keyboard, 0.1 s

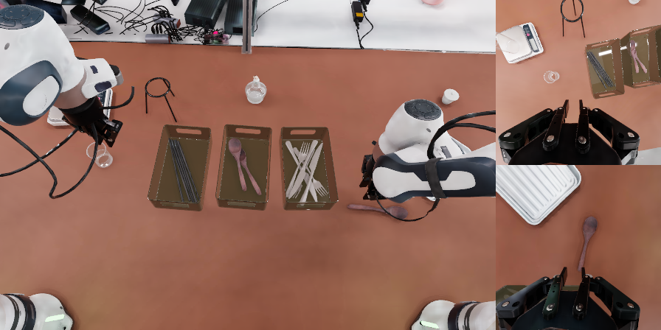R 360 879 360, 1 100 -9, 7 -9 -99, 35. L -334 697 413, 0 100 0, 97 0 -25, 27. Camera 961, 2 89 45, 100 -2 0

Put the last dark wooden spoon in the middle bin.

R> d3 f2 s2 e1 x1
